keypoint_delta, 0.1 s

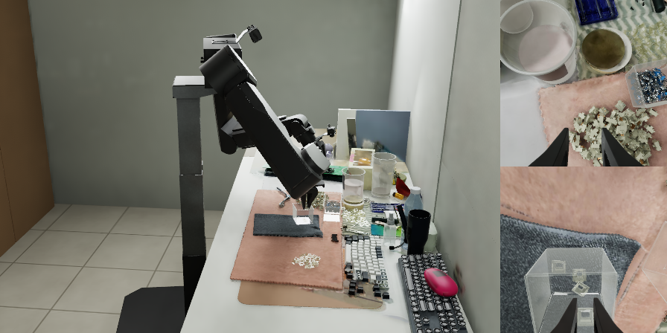R 183 740 1656, 1 100 8, 99 -2 15, 12. L 263 670 1863, 54 82 -20, -34 0 -94, 24. Base. Camera 810, 0 34 94, 100 0 0

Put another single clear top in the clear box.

R494511498480500492509502498 L500500500498500495501500504 B500500500
